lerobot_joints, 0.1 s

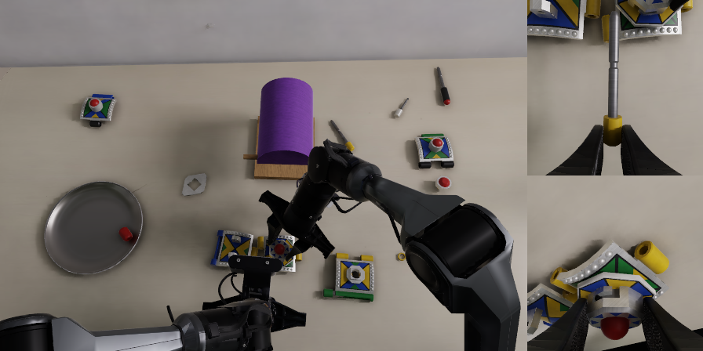R joints 26 122 -77 33 61 57, 248 -14 49, -35 35 -87, -67 -74 -2, 39. L joints -75 97 -51 17 45 -80, 127 34 74, 24 0 -97, -10 -99 -2, 12. Camera 10 -1 872, 43 3 -90, 1 -100 -3
{"right_j1.pos": 26.3, "right_j2.pos": 121.9, "right_j3.pos": -76.7, "right_j4.pos": 32.7, "right_j5.pos": 61.4, "right_j6.pos": 56.5, "right_grip.pos": 39, "left_j1.pos": -74.6, "left_j2.pos": 96.8, "left_j3.pos": -50.7, "left_j4.pos": 16.7, "left_j5.pos": 45.5, "left_j6.pos": -79.8, "left_grip.pos": 12}

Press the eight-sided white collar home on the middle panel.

{"right_j1.pos": 26.6, "right_j2.pos": 120.4, "right_j3.pos": -73.9, "right_j4.pos": 34.4, "right_j5.pos": 58.5, "right_j6.pos": 58.9, "right_grip.pos": 0, "left_j1.pos": -74.6, "left_j2.pos": 96.8, "left_j3.pos": -50.7, "left_j4.pos": 16.7, "left_j5.pos": 45.5, "left_j6.pos": -79.8, "left_grip.pos": 0}
